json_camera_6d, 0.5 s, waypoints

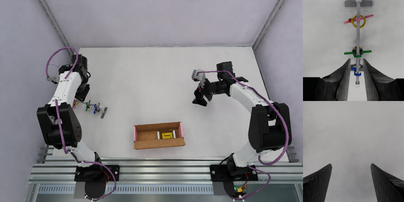R 216 -25 981, -71 9 70, 34 -82 46, 65. L -341 -13 972, -46 34 82, 25 -84 49, 20. Camera 946, -4 -50 -87
{"right": {"position": [0.216, -0.025, 0.981], "rotation": [-0.616, -0.563, -0.551, 0.341, -0.821, 0.458], "gripper": 0.065}, "left": {"position": [-0.341, -0.013, 0.972], "rotation": [-0.851, -0.428, -0.303, 0.249, -0.838, 0.486], "gripper": 0.020}}

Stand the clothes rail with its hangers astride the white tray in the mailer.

{"right": {"position": [0.216, -0.025, 0.981], "rotation": [-0.615, -0.563, -0.551, 0.341, -0.821, 0.458], "gripper": 0.066}, "left": {"position": [-0.356, 0.004, 1.017], "rotation": [-0.851, -0.438, -0.290, 0.266, -0.835, 0.481], "gripper": 0.021}}
